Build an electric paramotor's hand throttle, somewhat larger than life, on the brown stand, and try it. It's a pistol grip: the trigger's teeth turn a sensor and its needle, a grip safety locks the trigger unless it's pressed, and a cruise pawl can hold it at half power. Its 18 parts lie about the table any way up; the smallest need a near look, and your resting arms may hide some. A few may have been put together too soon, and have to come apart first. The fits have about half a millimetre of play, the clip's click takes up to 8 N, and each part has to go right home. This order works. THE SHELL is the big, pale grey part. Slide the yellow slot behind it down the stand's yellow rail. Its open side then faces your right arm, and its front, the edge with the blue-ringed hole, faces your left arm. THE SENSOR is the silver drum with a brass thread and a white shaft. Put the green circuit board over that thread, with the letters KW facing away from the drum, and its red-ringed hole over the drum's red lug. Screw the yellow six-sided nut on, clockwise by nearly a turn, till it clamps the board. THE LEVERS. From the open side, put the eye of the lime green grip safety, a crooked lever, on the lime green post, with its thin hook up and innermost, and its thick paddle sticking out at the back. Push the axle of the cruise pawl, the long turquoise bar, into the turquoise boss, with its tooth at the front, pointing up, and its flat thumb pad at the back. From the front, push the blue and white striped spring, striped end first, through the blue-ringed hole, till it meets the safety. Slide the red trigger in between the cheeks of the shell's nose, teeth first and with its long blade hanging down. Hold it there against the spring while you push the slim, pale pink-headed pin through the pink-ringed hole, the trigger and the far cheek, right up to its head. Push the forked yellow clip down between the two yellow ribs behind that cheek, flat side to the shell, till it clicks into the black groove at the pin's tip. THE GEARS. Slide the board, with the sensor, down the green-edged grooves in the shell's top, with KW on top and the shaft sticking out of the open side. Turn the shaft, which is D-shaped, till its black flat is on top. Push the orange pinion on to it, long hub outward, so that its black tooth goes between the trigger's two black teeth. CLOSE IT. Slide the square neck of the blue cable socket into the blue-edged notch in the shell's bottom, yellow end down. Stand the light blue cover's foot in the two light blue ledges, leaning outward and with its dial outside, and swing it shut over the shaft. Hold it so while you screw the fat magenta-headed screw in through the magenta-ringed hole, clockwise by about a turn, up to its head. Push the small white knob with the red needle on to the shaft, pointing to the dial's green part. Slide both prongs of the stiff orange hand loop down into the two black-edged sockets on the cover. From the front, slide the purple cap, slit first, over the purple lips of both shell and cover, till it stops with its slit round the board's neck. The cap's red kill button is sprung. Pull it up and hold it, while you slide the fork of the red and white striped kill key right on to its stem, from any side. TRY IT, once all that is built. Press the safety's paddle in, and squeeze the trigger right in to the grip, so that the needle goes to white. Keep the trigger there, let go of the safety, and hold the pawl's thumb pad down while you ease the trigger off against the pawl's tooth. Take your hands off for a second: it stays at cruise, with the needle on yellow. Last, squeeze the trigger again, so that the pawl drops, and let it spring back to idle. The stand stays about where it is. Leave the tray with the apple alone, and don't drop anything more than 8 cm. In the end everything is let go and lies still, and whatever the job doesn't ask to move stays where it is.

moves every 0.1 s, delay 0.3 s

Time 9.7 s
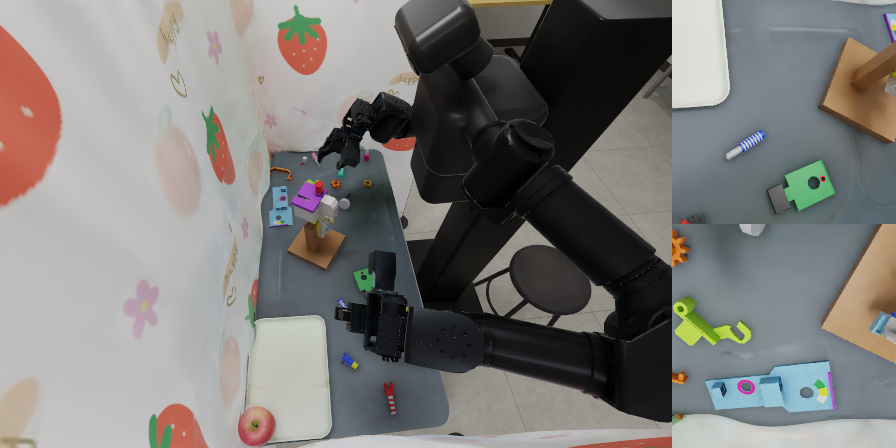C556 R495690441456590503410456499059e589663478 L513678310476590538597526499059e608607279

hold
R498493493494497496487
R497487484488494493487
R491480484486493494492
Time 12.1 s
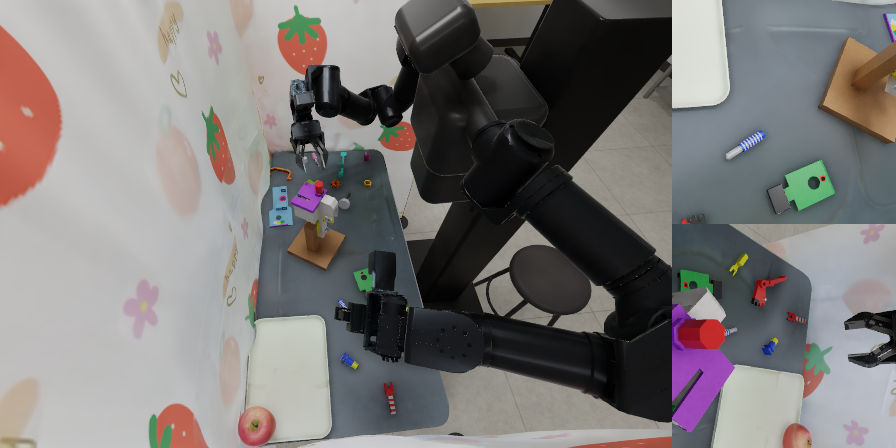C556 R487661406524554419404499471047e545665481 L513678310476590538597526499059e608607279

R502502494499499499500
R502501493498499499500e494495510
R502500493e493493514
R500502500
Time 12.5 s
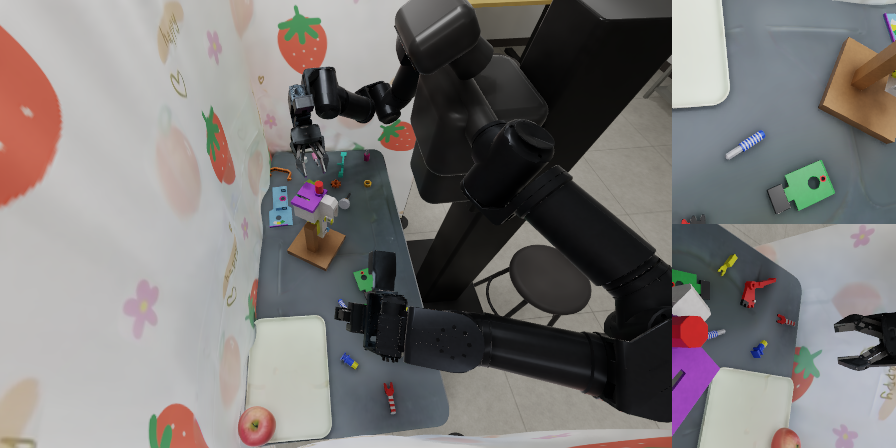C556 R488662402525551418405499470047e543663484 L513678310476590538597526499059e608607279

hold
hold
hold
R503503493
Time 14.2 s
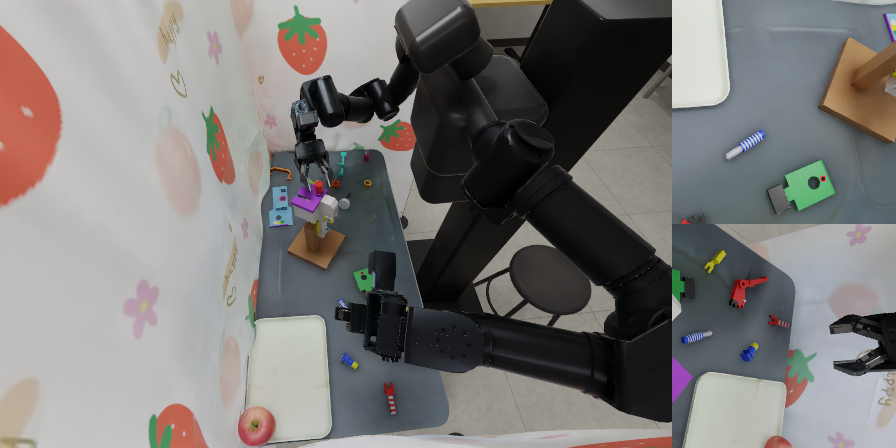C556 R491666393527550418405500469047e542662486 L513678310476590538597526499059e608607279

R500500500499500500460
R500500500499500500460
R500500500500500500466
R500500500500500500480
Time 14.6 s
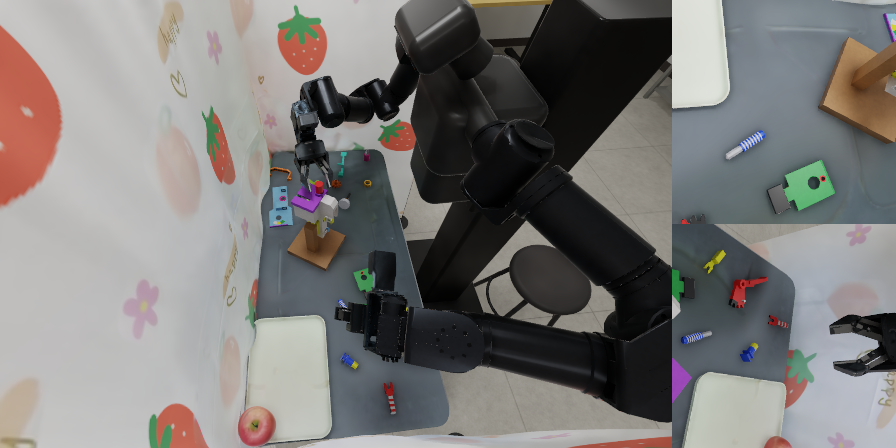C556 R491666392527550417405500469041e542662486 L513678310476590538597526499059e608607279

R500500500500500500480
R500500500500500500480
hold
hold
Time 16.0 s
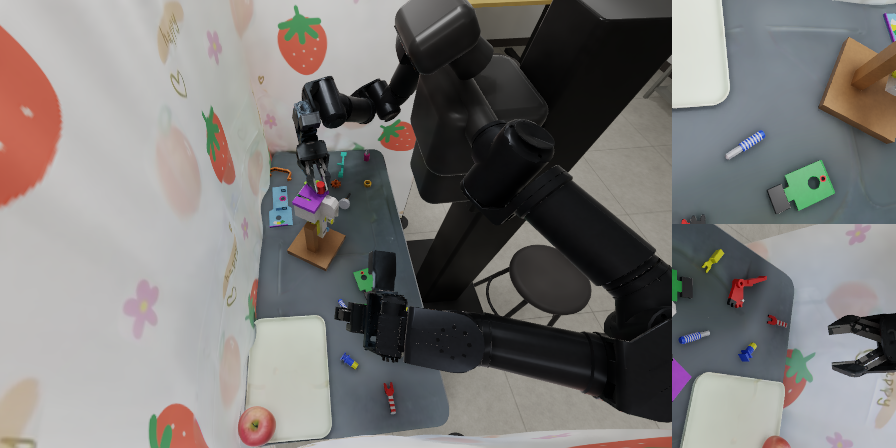C556 R493666392526550417405499470022e543663485 L513678310476590538597526499059e608607279

R508500496
R507500496
R506500496
R507500497
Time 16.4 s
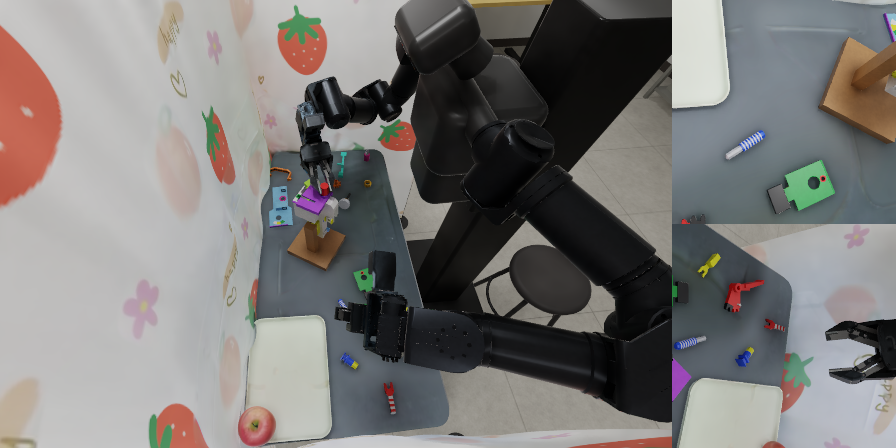C556 R495666390526550417405499469022e544663485 L513678310476590538597526499059e608607279

R507500497
R507500497
R507500496
R506500497
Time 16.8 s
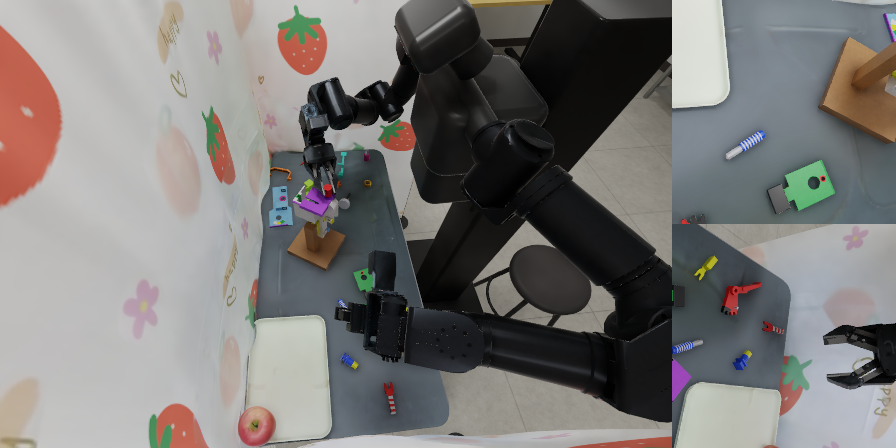C556 R498666389526550417405499469022e545663485 L513678310476590538597526499059e608607279

R507500497
R507500497
R507500496
R506500496
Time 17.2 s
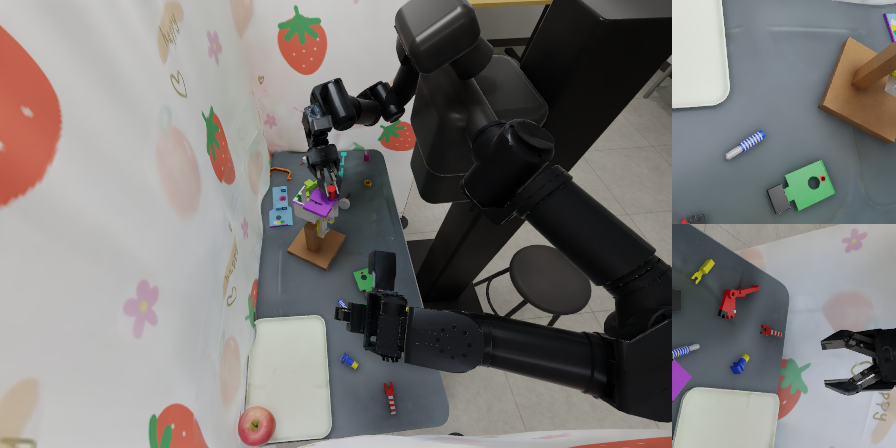C556 R500666388526550417405499469022e546664485 L513678310476590538597526499059e608607279

R507500496
R507500497
R507500497
R507500497
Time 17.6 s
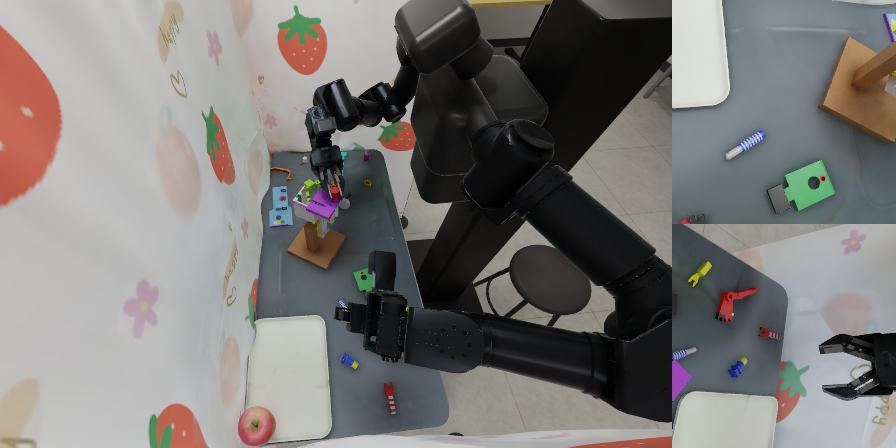C556 R503666387526550417405499469022e547664485 L513678310476590538597526499059e608607279

R507500497
R507500497
R507500496
R505500497
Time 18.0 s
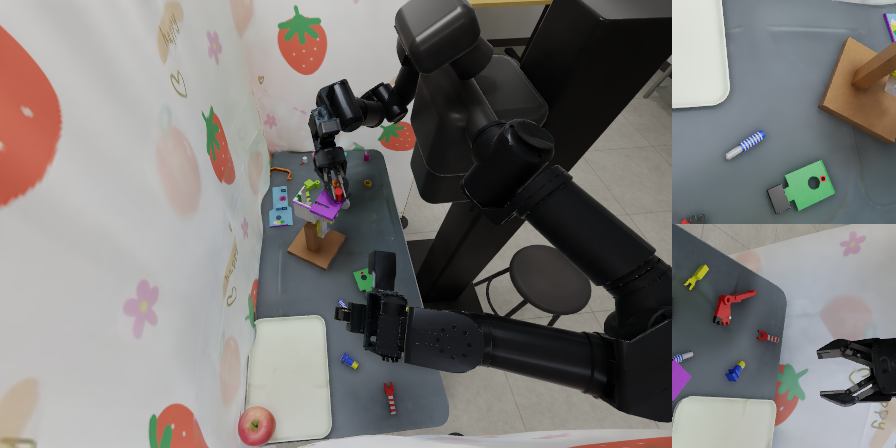C556 R505666385526550417405499469022e548664485 L513678310476590538597526499059e608607279

R505500497
R506500497
R505500498
R502500499
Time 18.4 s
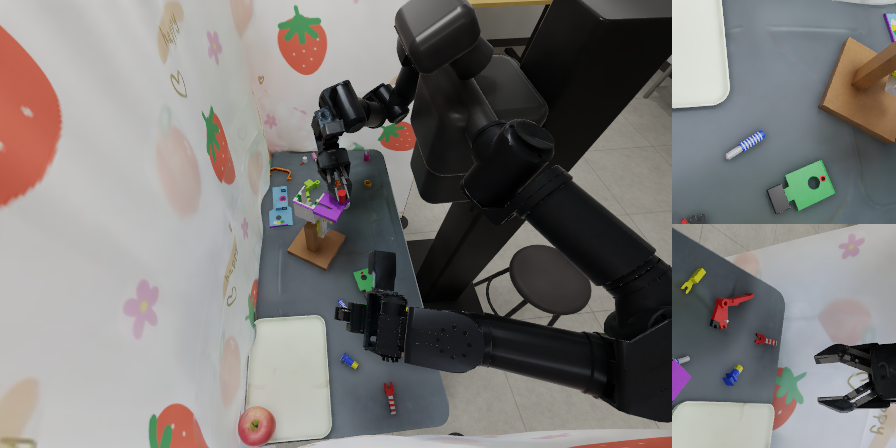C556 R507666384526550417405499469022e549665484 L513678310476590538597526499059e608607279

hold
hold
R513489507499503500490
R527478513498506500490
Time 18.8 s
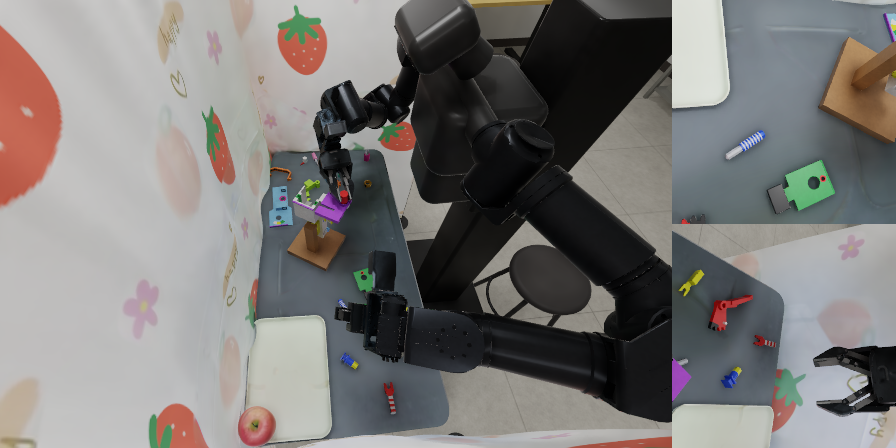C556 R508666384527550417405500469022e551665485 L513678310476590538597526499059e608607279

R530485522498507500490
R526496527498508500490
R525502530499509499490
R525511529499508498490
R523520527500508498490
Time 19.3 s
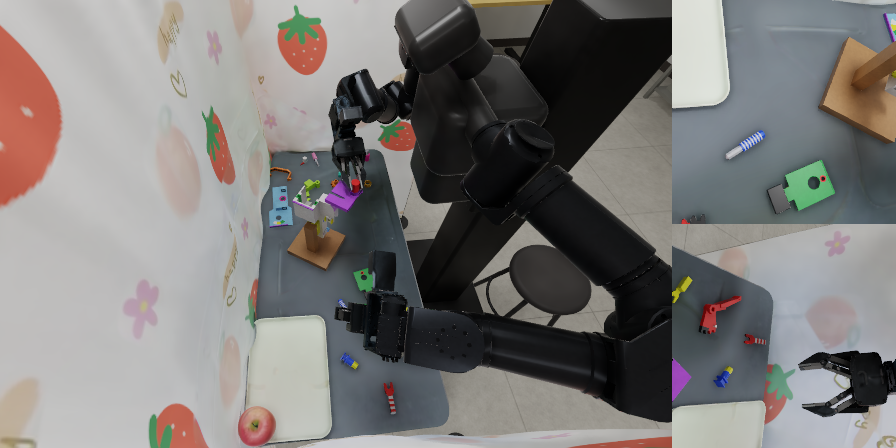C556 R517660390519547414403497478022e562663490 L513678310476590538597526499059e608607279

R522525526501509497490
R521529522500509497490
R518533519500508497490
R517536518501508496490
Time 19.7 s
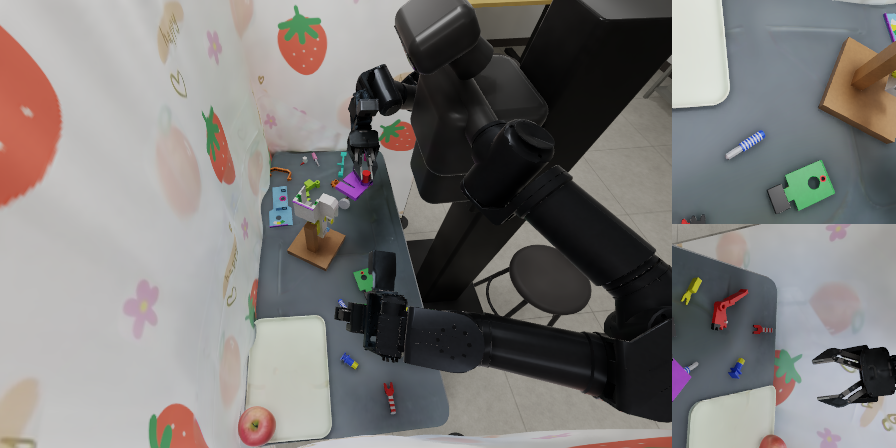C556 R524664400507545411401496490022e586655498 L513678310476590538597526499059e608607279

R511522511501505497490
R510523510501505497490
R508528511500508499490
R511536513501509498490
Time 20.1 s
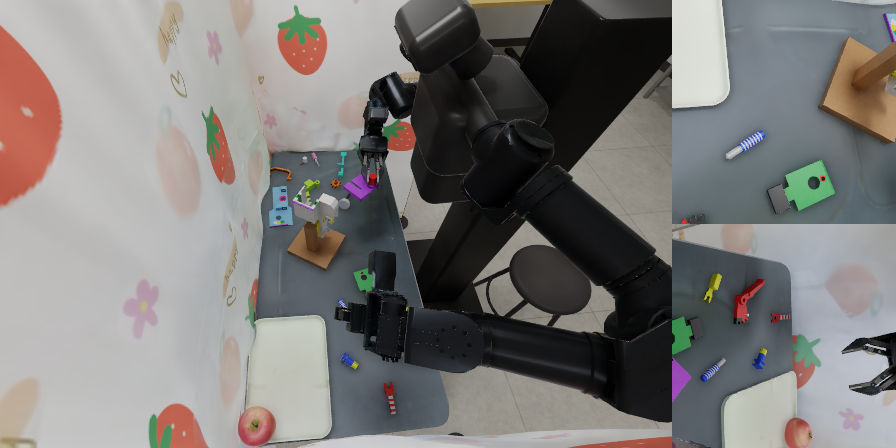C556 R530675407498545411400498501022e604643501 L513678310476590538597526499059e608607279

R509523508501505498490
R508522508501505498490
R507528510500507500490
R511536513501508498490
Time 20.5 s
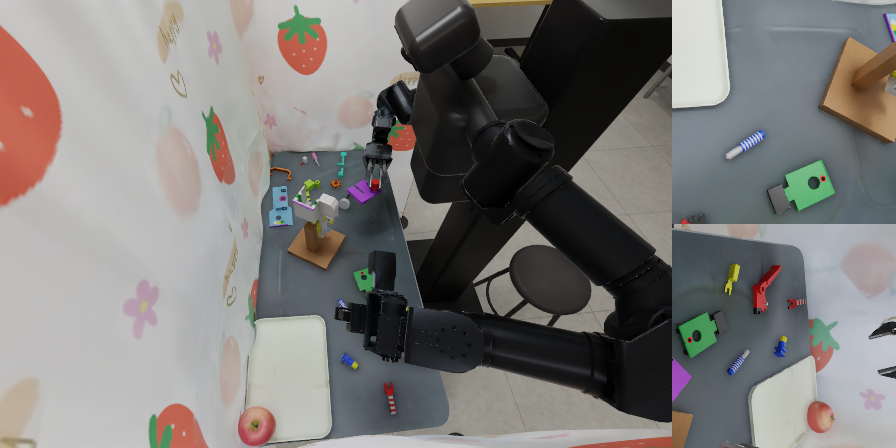C556 R532686411490546412401499511022e611637499 L513678310476590538597526499059e608607279

R508523509501505498490
R507521508501505499490
R506528510501507500490
R510536512501508498490
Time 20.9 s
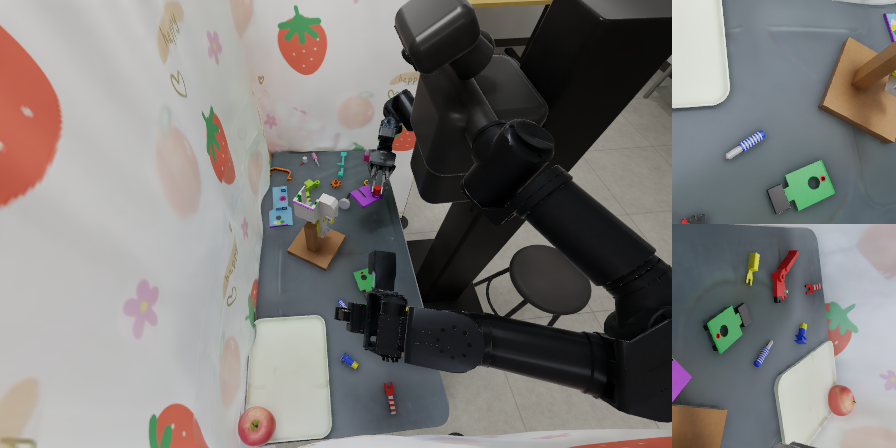C556 R535696415482546413402499520022e614634497 L513678310476590538597526499059e608607279

R507521506501505498490
R506521506501505498490
R505527507501507500490
R507532508501507499490
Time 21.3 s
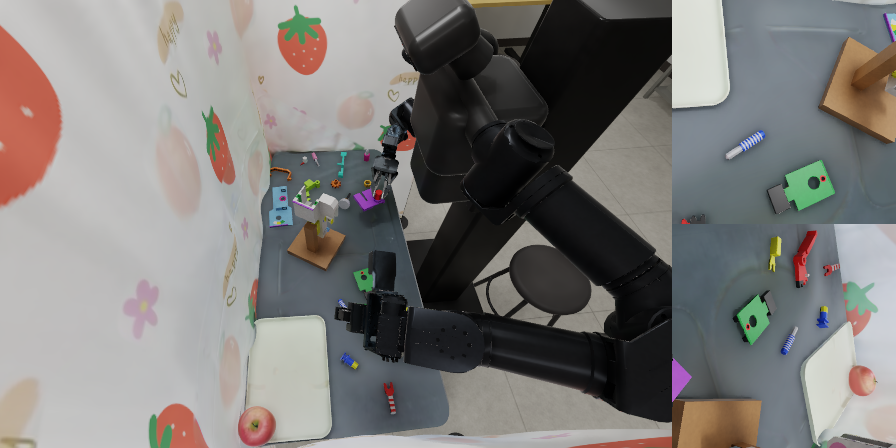C556 R537707419474548416404500529022e616634495 L513678310476590538597526499059e608607279

R505522505501505499490
R502518503
R500516500
R499515500500501500490
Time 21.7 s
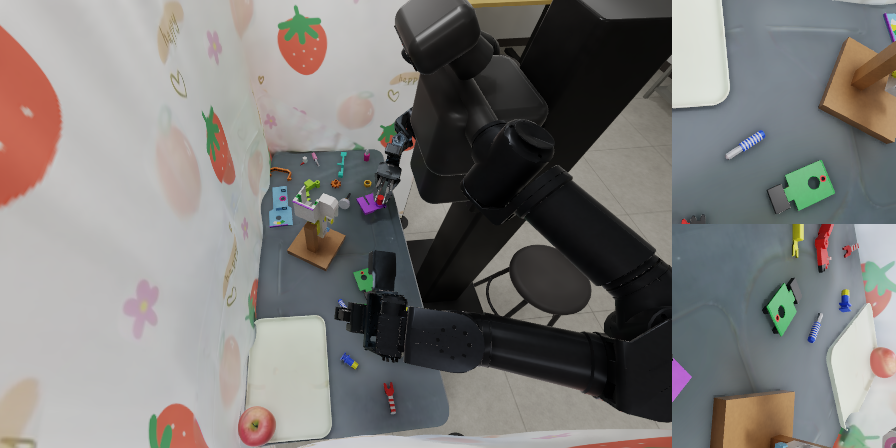C556 R540717421468549419407500537022e617636492 L513678310476590538597526499059e608607279

R499511500
R500509500
R499508500
R499507500500501500490e494504504
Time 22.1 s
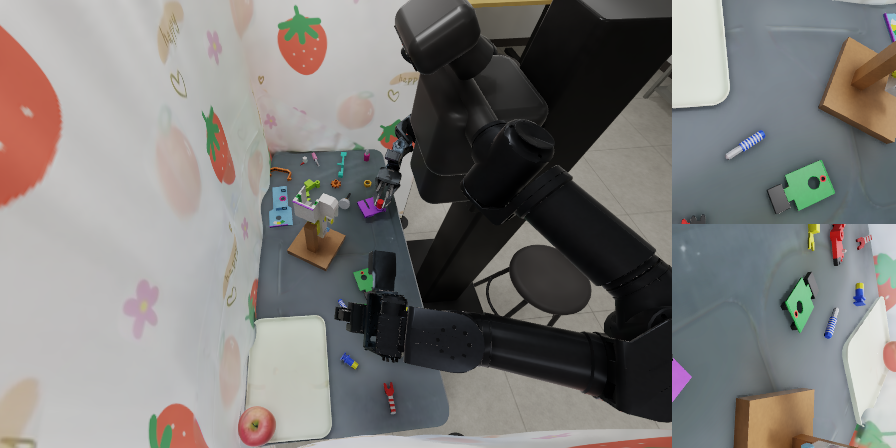C556 R540723422466550420408500539022e616638491 L513678310476590538597526499059e608607279

R499507500e494503505
R501507500
R499505500
R499502500
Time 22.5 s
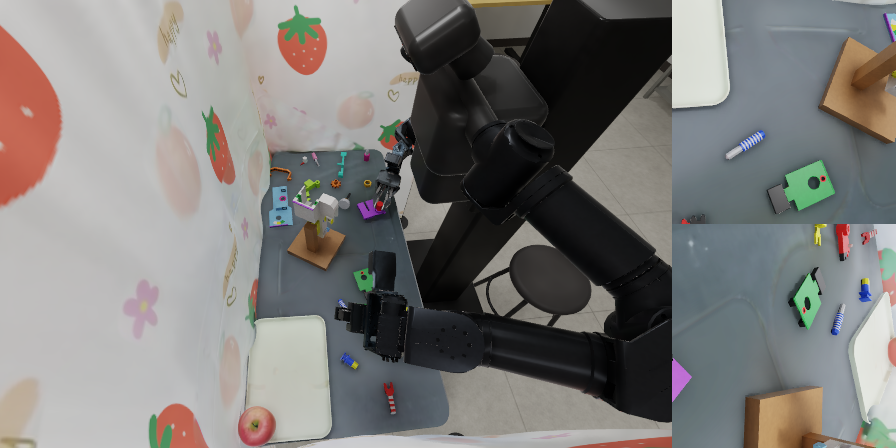C556 R540727422465550421409500540022e614640491 L513678310476590538597526499059e608607279

hold
hold
hold
R499502500
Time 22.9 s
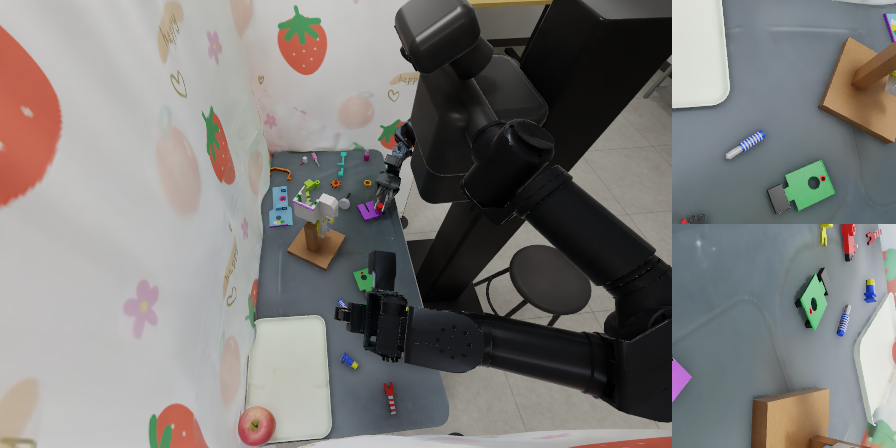C556 R541728422465550421408500540022e613641491 L513678310476590538597526499059e608607279

R499505500
R499505500
R499503500
hold
R500501500
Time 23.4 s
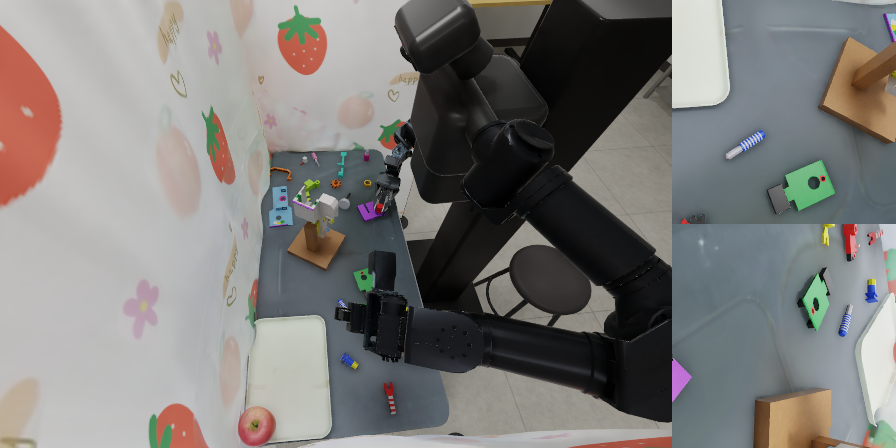C556 R541730422465550421408500540022e613642491 L513678310476590538597526499059e608607279

R500501499
R500502499
hold
hold
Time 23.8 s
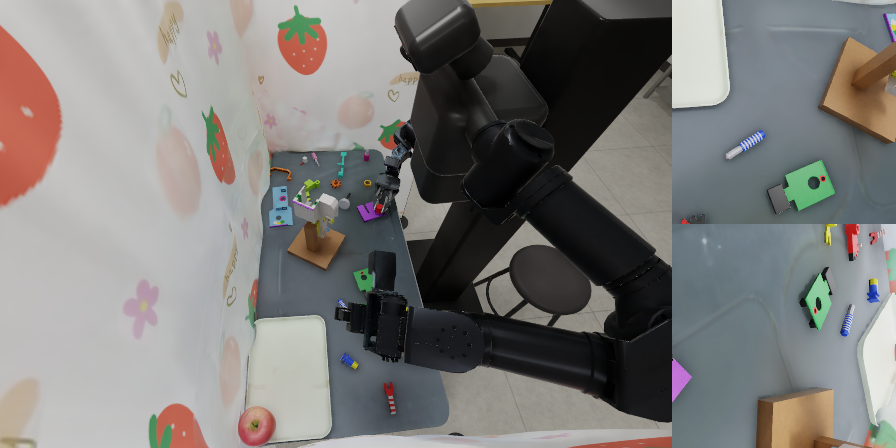C556 R540730422465550421408500540022e612642491 L513678310476590538597526499059e608607279

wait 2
R500501500500501500540
R500501500500501500540
R504491514502500499535
R506481527504499498515
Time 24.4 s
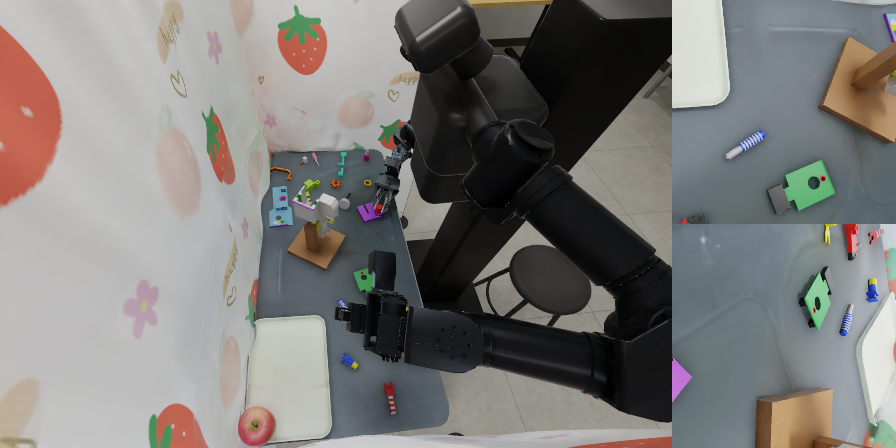C556 R540731422465550421409500540025e612642491 L513678310476590538597526499059e608607279

R496484527511498496500
R484489518516498494500
R473487509516499494500
R471489506516499494500
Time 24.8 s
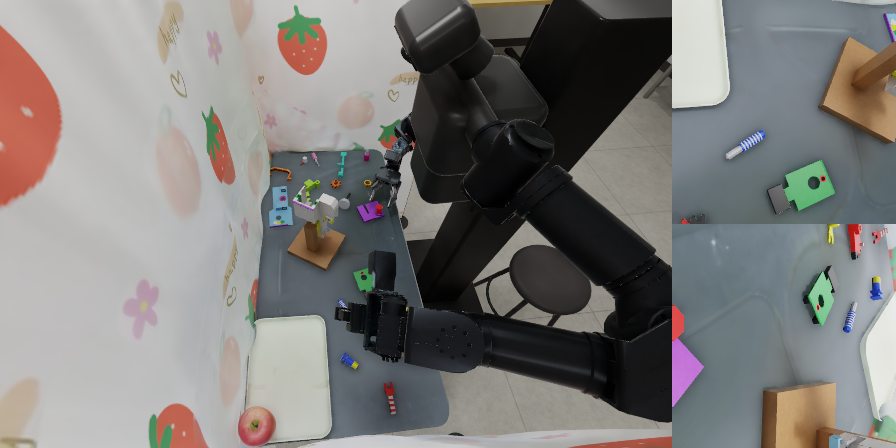C556 R541727429467555423408501540062e614638494 L513678310476590538597526499059e608607279

R467489502516499496500
R466489500515499496500
R465490498515498495500
R464491498515498495500
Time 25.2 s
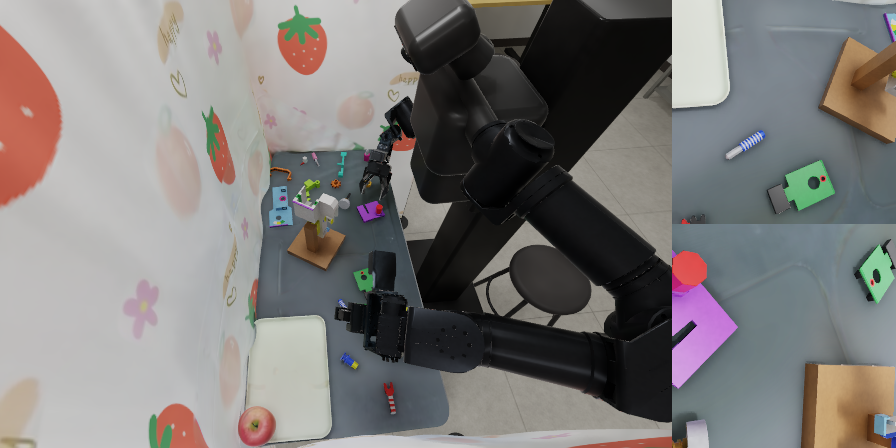C556 R533725435476577440408501538062e612639495 L513678310476590538597526499059e608607279

R464492496513498497500
R468494496512498498500
R475497496510498498500
R481502495506498499500
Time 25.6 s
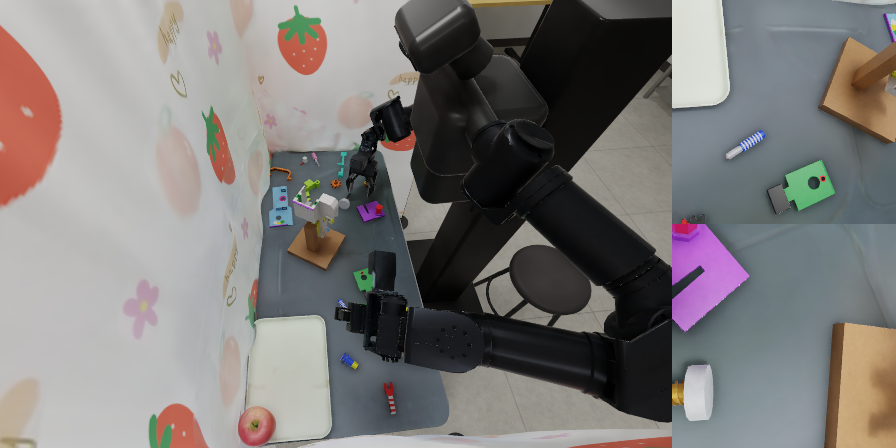C556 R521724437486591461407502537062e599651493 L513678310476590538597526499059e608607279

R487506496503499500500
R492507498502499500500
R495506497502499499500e487504498
R495506498502500499500e487504498
